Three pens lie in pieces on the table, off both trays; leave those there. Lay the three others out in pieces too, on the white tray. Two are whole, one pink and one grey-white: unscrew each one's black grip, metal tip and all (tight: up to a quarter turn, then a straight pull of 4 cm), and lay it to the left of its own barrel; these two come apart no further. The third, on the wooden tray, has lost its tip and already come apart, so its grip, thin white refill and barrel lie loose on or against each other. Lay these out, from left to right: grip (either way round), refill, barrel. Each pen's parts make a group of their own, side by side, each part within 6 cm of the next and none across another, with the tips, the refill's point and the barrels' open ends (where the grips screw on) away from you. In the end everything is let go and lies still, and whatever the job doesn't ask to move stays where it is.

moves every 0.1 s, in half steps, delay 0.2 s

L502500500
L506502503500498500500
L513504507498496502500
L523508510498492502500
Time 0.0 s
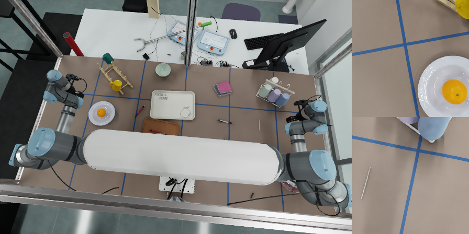C569 R720855378505600504599495513088 L320851419501600500597499475088

L535510515498490504500
L546514520497486506500
L558516523497482508500
L570520526497480508500
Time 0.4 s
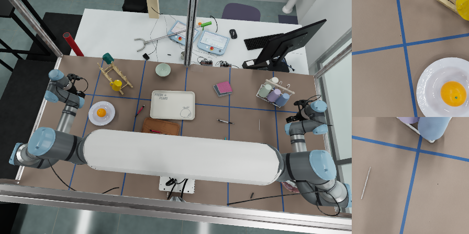C569 R720855378505600504599495513088 L323852420500600499598500479088

L583524527497476510500
L595528528499474510500
L605532529499470510500
L617534528499468512500
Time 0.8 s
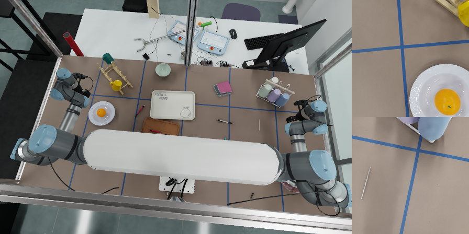C569 R720855378505600504599495513087 L331855423497600497599503487088

L627538527501466512500
L639542524501464512500
L648546520503462512500
L658548515503460512500
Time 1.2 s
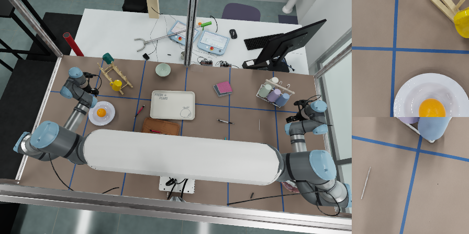C569 R720855378505600504599495513087 L345859427492600496600508501088

L667550508505460512500
L675552501507458511500
L684554493509458509500
L691556484509456509500
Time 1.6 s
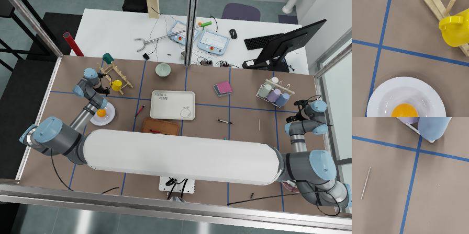C569 R720855378505600504599495513087 L364865428488599496598513518088

L696558473511454507500
L702558465510454505500
L705558455512452503500
L708556444512452501500
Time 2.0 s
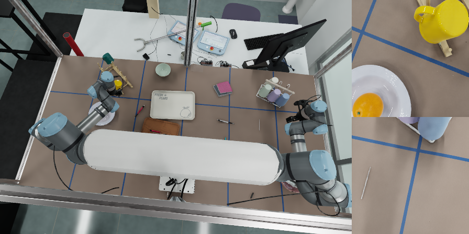C569 R720855378505600504599495513087 L386872426485599497592515536088

L709554434512452501500
L708552422512452499500
L706548414512452497500
L703544405512452495500
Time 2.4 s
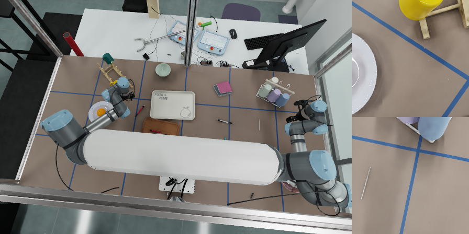C569 R720855378505600504599495513087 L411878420484599499583514554088

L700540397511452493500
L696536391509452491500
L689532386509452491500
L681528380507454489500
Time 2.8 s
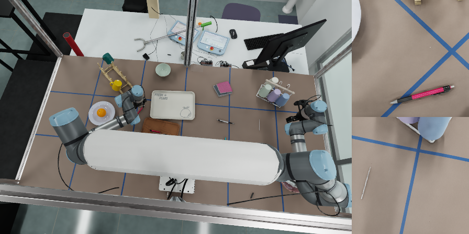C569 R720855378505600504599495513087 L435884409486599501570509570088

L672522377505454490500
L664518376505456490500
L654512377503458490500
L644508379503458490500
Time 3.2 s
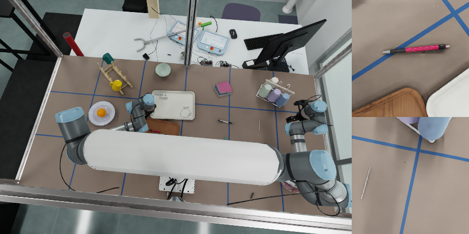C569 R720855378505600504599495513087 L456887395490599501556505583088

L633504382503460490500
L621502387501462490500
L609500392501466490500
L598498401499470490500
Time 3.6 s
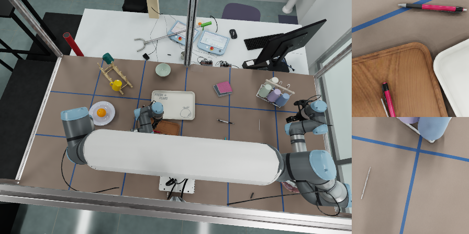C569 R720855378505600504599495513087 L473889381494600501541501591088

L587496410499472490500
L574494422499476492500
L561494435499480492500
L548494448499484494500
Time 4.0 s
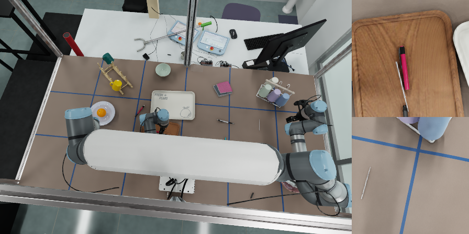C569 R720855378505600504599495513087 L484889369497600501529500596088

L535496463500490496500
L524496476500494498500
L515498485
L507498491
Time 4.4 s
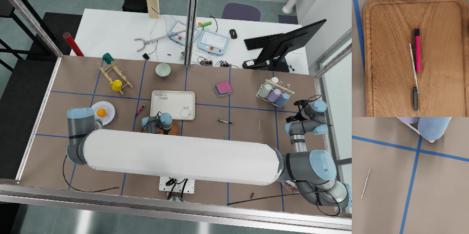C569 R720855378505600504599495513087 L489888364499600500523500597088

L506498496
L504498498
L504498498
hold
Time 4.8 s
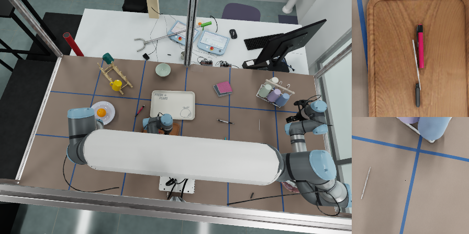C569 R720855378505600504599495513087 L490888363499600500522500598088

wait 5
L498510502500498500462
L498522504500498500462
L499532506500498500462
L497542506
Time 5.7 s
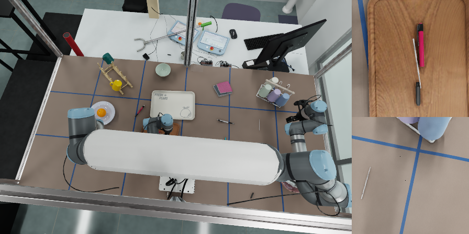C569 R720855378505600504599495513087 L491888363500600500522500598088

L495546506500498500476
L495548506500498500491
L495548506
L495546506
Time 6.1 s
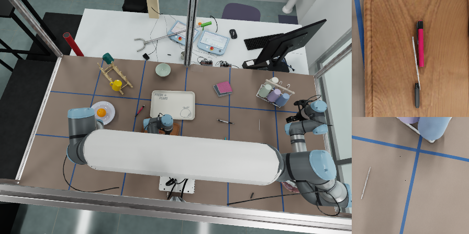C569 R720855378505600504599495513087 L491893363500600500521500598050

L496538504
L496536504
L496534504
L496532504
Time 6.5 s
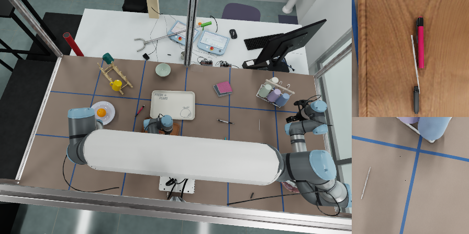C569 R720855378505600504599495513087 L491897364500600500521500598050

L494530504
L494530502
L494528502
L496526502
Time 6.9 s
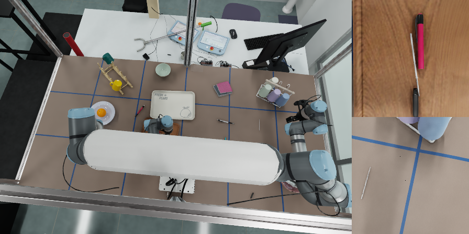C569 R720855378505600504599495513087 L490901364500600500521500598050

L496524502
L496522502
L496520502
L496520500
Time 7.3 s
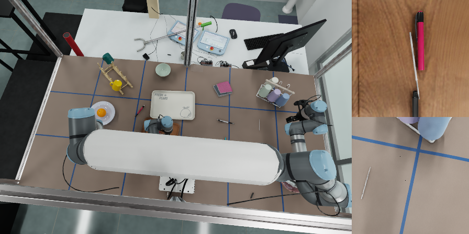C569 R720855378505600504599495513087 L490903365500600500521500598050

L496518500
L496516500
L496514500
L496514500
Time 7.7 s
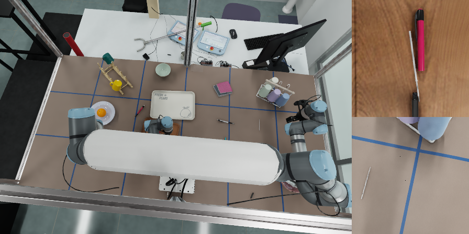C569 R720855378505600504599495513087 L490905365500600500521500598050

L496514500
L496512500
L496512500
L496512500
